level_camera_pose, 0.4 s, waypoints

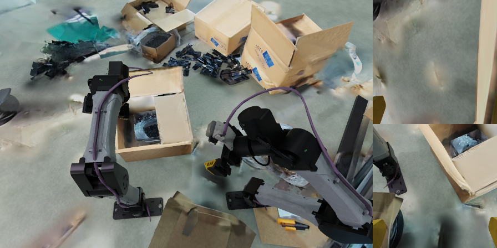R 75 557 247, -72 66 21, 29 2 96, 94. L -308 598 417, -59 78 20, 81 56 18, 94. Camera 872, -1 85 52, 100 1 0
R519639312428566521529502596094 L423650354441578520581556518094

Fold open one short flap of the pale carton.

L408648351446580525584553513094
